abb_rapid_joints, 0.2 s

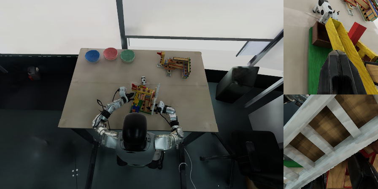R joints -29 -38 25 26 46 -17 68, 297 -67 94, 22 97 0, 97 -22 -1, 26. L joints -45 44 -31 2 -96 29 20, 393 52 105, 73 -55 -39, -27 -77 58, 0. Camera -180 -18 1139, 48 0 -88, 4 -100 2
T_ROB_R: MoveAbsJ [-28.8,-37.5,25.3,26.1,45.6,-16.9,68.3], vmax, fine, tool0;
T_ROB_R: g_MoveTo 25.5;
T_ROB_L: MoveAbsJ [-45.2,44.2,-30.8,2.4,-96.1,29.5,19.6], vmax, fine, tool0;
T_ROB_L: g_MoveTo 0.0;

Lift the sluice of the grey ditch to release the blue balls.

T_ROB_R: MoveAbsJ [-28.5,-37.8,25.1,26.3,45.6,-17.0,67.9], vmax, fine, tool0;
T_ROB_R: g_MoveTo 0.0;
T_ROB_L: MoveAbsJ [-35.4,46.3,-23.7,-16.8,-92.6,25.7,30.8], vmax, fine, tool0;
